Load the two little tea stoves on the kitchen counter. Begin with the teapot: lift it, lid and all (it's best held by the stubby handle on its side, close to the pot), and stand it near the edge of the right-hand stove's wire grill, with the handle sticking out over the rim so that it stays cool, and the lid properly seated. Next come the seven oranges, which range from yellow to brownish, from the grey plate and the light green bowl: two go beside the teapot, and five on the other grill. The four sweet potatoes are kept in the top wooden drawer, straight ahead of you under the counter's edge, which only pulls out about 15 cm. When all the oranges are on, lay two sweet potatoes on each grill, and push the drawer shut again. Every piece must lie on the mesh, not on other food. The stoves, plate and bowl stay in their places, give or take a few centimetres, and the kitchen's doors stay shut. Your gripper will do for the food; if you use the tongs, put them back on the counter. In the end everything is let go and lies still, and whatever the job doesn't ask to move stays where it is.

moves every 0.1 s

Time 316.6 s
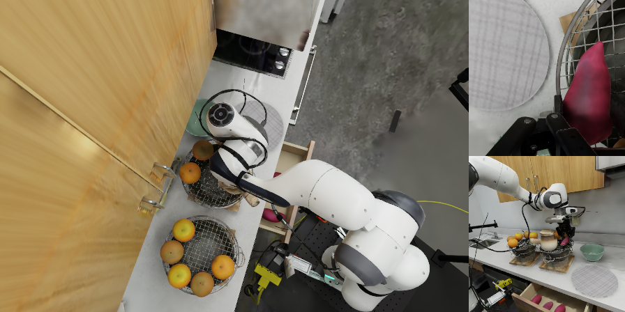C575 R496778338505600506444508417047e575677253

R493518498
R494518498
R494515498
R494512497
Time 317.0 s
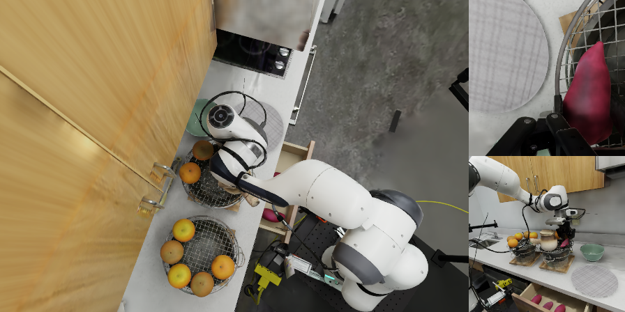C575 R496780338505600506444508417047e575678254

R494509498
R494508498
R494508498
R494508498
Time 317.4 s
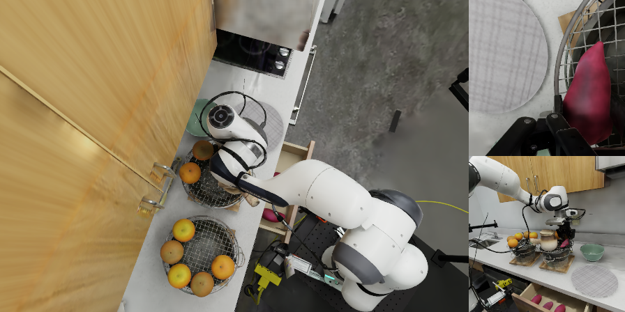C575 R495781338505600506444508417047e575678254

R495508498
R496506499
R498503499
hold
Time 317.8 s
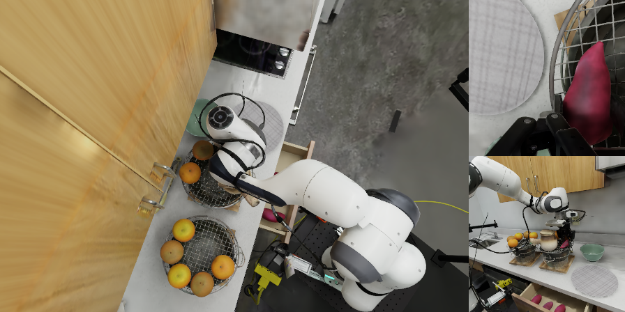C575 R494783337504600505444507418047e574678255

hold
hold
R500498500500499500514
R500498500500499500513
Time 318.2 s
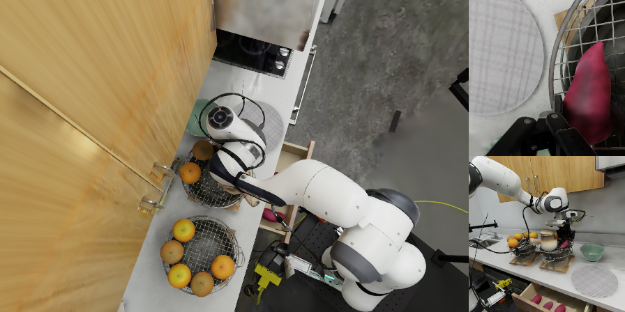C575 R494783337504600505444507418050e574678255

R500498500500499500513
R500498500500499500507
hold
hold
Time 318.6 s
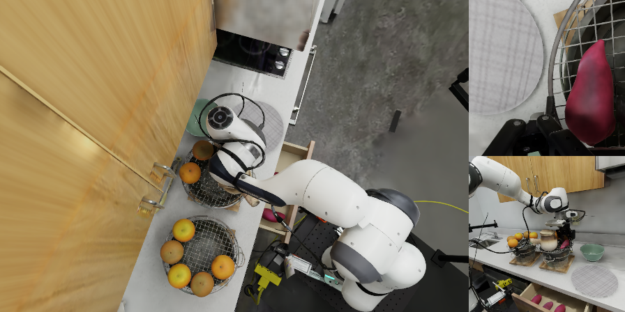C575 R494783337504600505444507417060e574678255

hold
hold
hold
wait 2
R500488500
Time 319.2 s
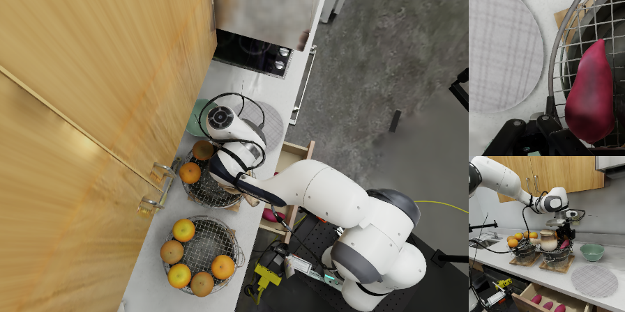C575 R494782337504600506445507417060e574678254

R500475499
R503465501
R507460502
R518464509
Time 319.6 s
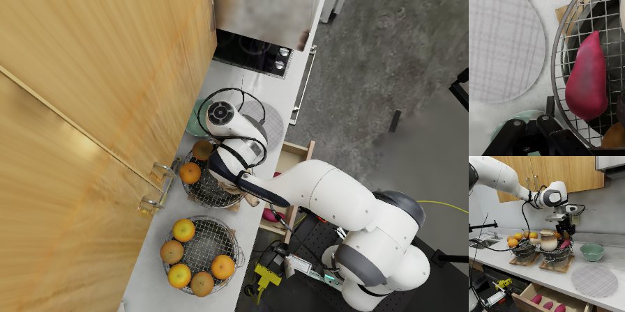C575 R493773338502600507445507417060e576677253

R528470517
R540481522499500498500
R547490524499499498500
R537496516
